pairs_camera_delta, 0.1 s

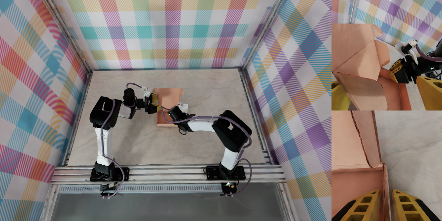R 91 38 1049, 1 -18 98, 100 4 0, 15. L -35 -45 1008, 100 -3 6, 6 55 -83, 89. Camera 963, -1 -50 -86

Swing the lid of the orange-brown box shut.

R: position x=+0 y=+0 z=+0 grip=+1 | L: position x=+1 y=+4 z=+3 rotation rx=-1.0 ry=-0.3 rz=+0.1 grip=+1
